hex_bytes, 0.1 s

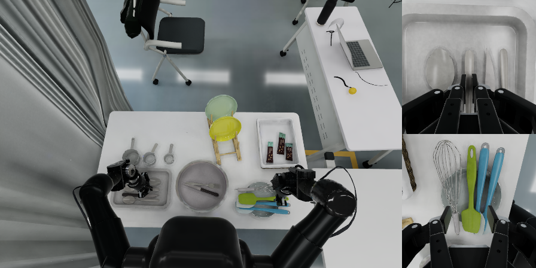R 339 1110 202, 0 100 0, 1 0 -100, 60. L -275 1235 249, 28 96 -6, -2 -5 -100, 10. Camera 1268, -1 91 41, 100 1 0

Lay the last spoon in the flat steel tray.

80080080080080080050A7FB80280F7F88087F8BCE
